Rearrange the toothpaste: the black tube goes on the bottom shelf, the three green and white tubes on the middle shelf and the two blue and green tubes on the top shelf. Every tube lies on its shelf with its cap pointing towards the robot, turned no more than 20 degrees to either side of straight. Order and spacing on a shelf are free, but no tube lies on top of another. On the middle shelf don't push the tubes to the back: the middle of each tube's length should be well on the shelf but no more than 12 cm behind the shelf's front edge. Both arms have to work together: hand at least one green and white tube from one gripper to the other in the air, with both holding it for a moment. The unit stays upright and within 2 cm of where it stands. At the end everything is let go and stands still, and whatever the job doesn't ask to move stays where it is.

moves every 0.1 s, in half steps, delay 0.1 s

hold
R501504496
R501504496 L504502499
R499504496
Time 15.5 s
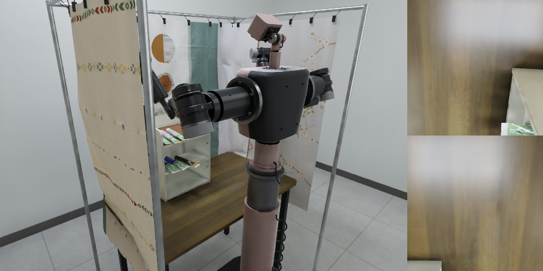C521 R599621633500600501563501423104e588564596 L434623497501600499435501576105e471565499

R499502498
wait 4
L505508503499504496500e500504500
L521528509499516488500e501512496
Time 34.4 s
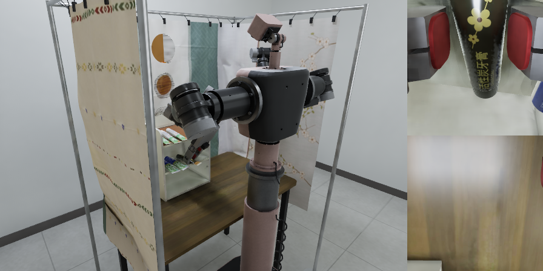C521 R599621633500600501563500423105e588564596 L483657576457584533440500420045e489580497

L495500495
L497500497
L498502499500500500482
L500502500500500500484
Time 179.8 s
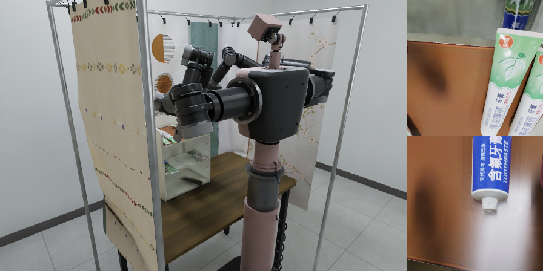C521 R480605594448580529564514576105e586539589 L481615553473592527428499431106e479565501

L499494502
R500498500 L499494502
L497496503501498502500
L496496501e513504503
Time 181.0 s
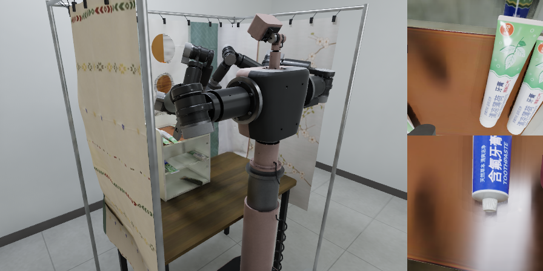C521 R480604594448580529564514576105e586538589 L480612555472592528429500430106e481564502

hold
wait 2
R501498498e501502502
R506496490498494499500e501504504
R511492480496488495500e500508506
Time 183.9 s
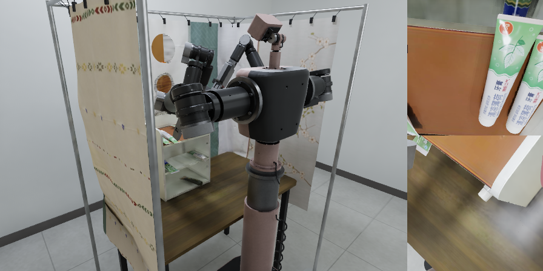C521 R508591594452586481520532593105e587554598 L480612555472592528429500429106e481564502

R581658449494462477500e511594495
R604670432491456474500e520604488
R615662421487454477500e524604481
R614638417485456481500e529596476
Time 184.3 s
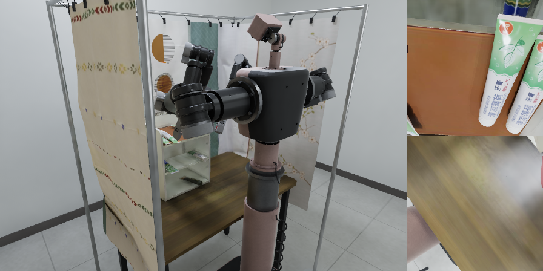C521 R527623582475591466497535594105e589571596 L480612555472592528429500429106e481564502

R598602426486464485500e525574477
R562558452491478490500e516542483
R524522481497492497500e507516494
R503504497
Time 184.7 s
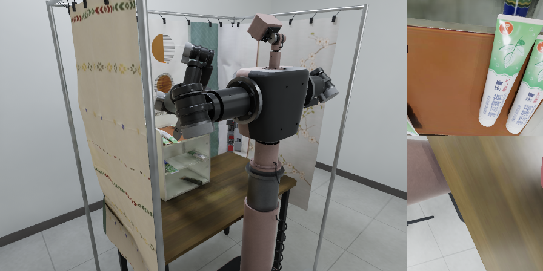C521 R543641569492589455480543588105e593585592 L480612555472592528429500429106e481564502

hold
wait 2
R495508497499498502500e503506497
R481528493499492513500e512524491
R465552487501486525500e523548479
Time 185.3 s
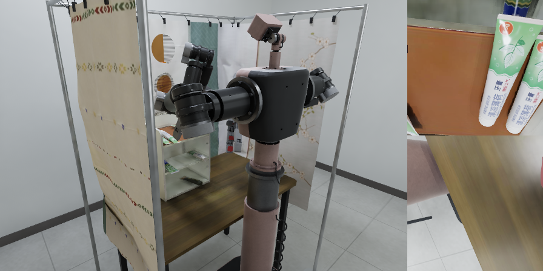C521 R542643569491589455477543588105e595587591 L480612555472592528429500429106e481564502

R453572480501482533500e535564468
R447582473502480539500e544574455
R447584467505480542500e554576446
R453578465508480543500e562574437
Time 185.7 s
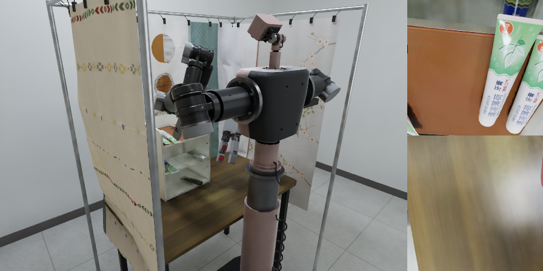C521 R531658565474585454455531583105e602599584 L480612555472592528429500429106e481564502

R464568466510482543500e564564433
R473556468512486536500e565554435
R481542474512490530500e557538443
R488528480510492522500e545526452
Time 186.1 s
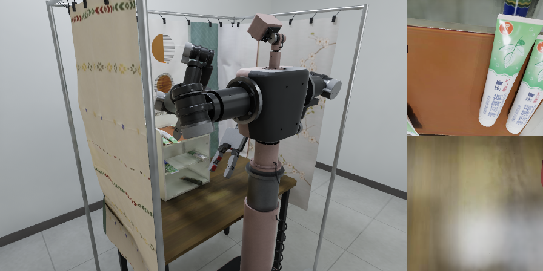C521 R523671558455578456438508578106e614612572 L480612555472592528429500429106e481564502

R496518486506496513500e527514470
R499508496e513506488
hold
hold
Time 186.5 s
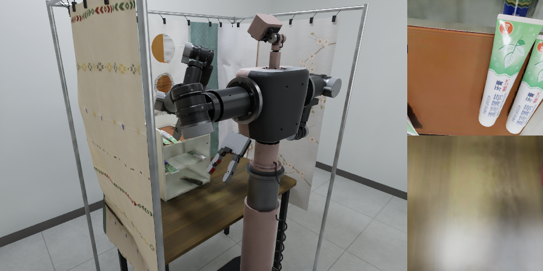C521 R522673556450575458435499576106e620615566 L480612555472592528429500429106e481564502

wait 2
L489500507503500503460
L481498514504502505460
L478500517503502503494
L476500517503502503485
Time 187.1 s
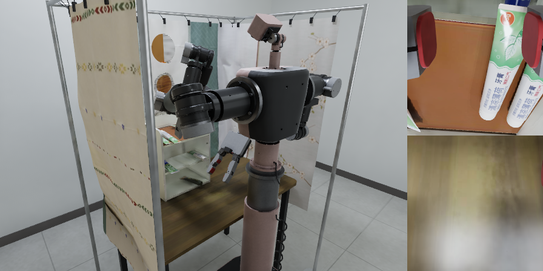C521 R522673556450576458435499576106e620615566 L478611556470591530429500429057e480564502

L477500515503502503500
L478500517505502503500
L478500517505502503500e499516496
L478500512503502503507e506516498
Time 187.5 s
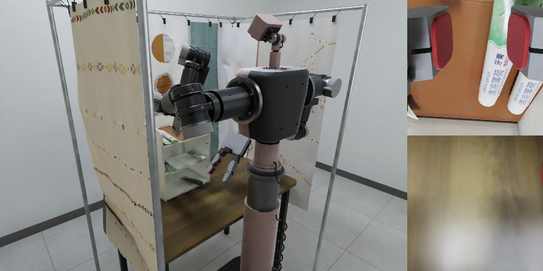C521 R522673556450576458435499576106e620615566 L473611560468589533428500430048e477566501

L481502514503502503500
L481500515503504503500
L478500517503502503500
L478500517503502503500
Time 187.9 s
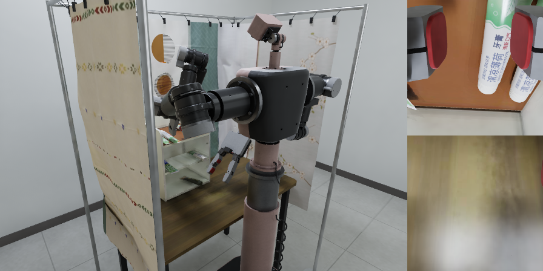C521 R522673556450576458435499576106e620615566 L469611563467587536427500432048e477568500

L477500515503502503507
L477500515505502503500e501518496
L478500517505502503500e505520496
L481508515
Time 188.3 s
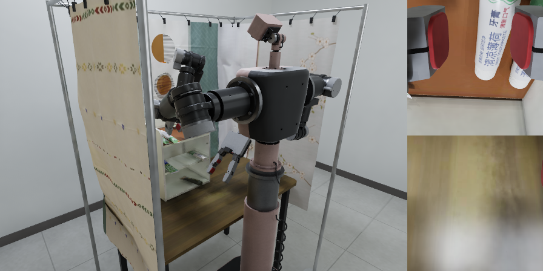C521 R522673556450576458435499576106e620615566 L463611567465585539426500433051e475570499

L481512515501502502500
L483510515501502502505
L485512514
L486516516
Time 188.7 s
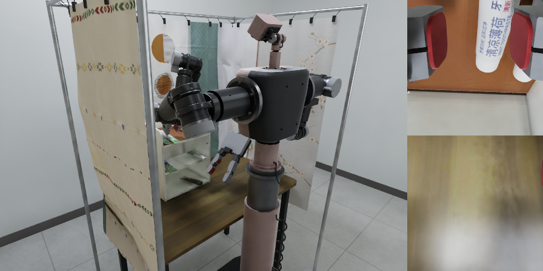C521 R522673556450576458435499576106e620615566 L460612571465584541425500434049e475573498

L490512509500500500507e512514499
L495510504e515514500
L501510504
L504508505
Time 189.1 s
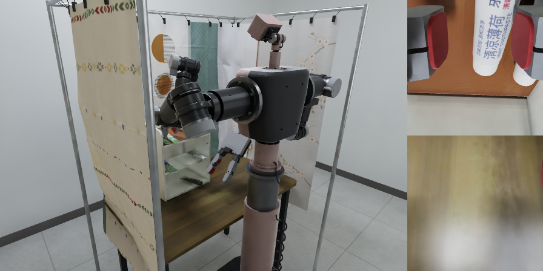C521 R522673556450576458435499576106e620615566 L458615572464584540425500434051e476575498

L508506506
L513504509500500500506
L514504513
L514504513
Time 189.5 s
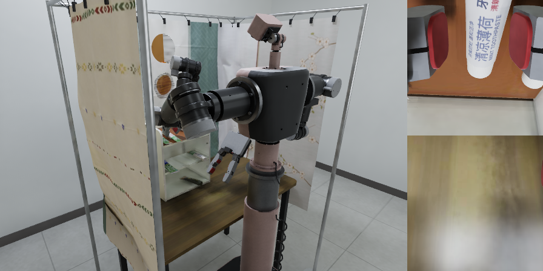C521 R522673556450576458435499576106e620615566 L460616574465584541425500434049e477575498

L515502510500500500506
L513500509
L511500509
L506500498
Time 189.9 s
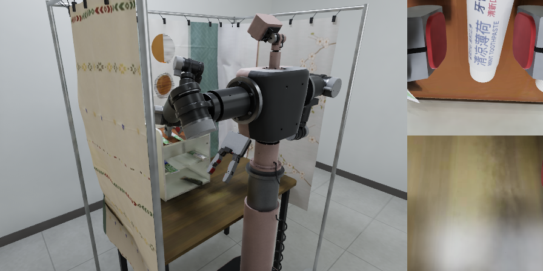C521 R522673556450576458435499576106e620615566 L462617576465584540425500434052e480575499

L501500487500498500500
L496500486500498500507
L497502488
L498502492
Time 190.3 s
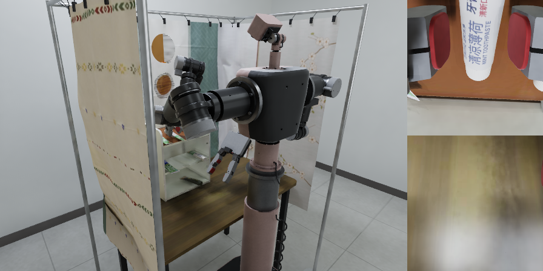C521 R522673556450576458435499576106e620615566 L463616575464584541425500433049e480575499

L500502494500498500500
L502502491
L502504491500498500507
L502504493
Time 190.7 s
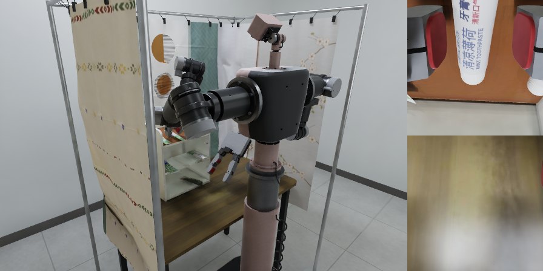C521 R522673556450576458435499576106e620615566 L463617573464584540426500433051e480576498

L502502493
L500502494500498500505
L499502496
L501504498500500500506
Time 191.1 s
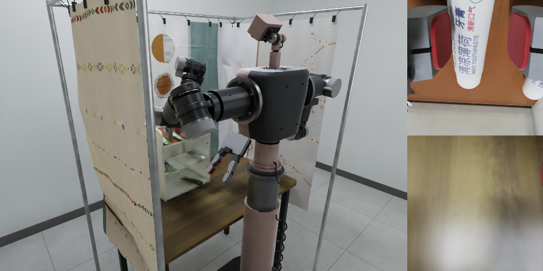C521 R522673556450576458435499576106e620615566 L463617572463584540427500432049e480576498

L501504498
L501504498
L502504499500500500506
hold
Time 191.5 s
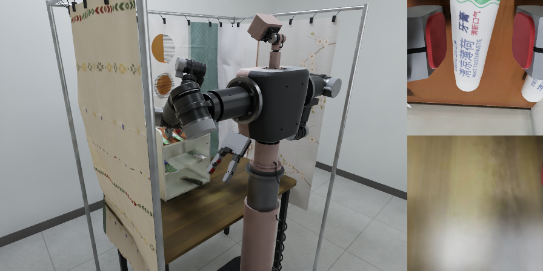C521 R522673556450576458435499576106e620615566 L463618571463584540427500432049e480577498

L500504500
L500504500
L500504500
L500504500500500500482
